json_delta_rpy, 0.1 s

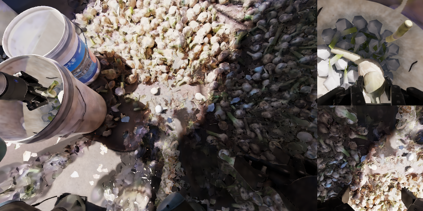R 372 -366 421, 48 -1 -87, 1 100 0, 88. L 534 319 281, 17 6 -98, 86 48 18, 39. Camera 393 -138 747, 23 3 -97, 4 -100 -2

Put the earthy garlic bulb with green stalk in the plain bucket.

{"left": {"position": {"x": -9.9, "y": 5.5, "z": -12.3}, "rotation": {"roll": -0.2, "pitch": 1.8, "yaw": -0.4}, "grip": 0.00}}
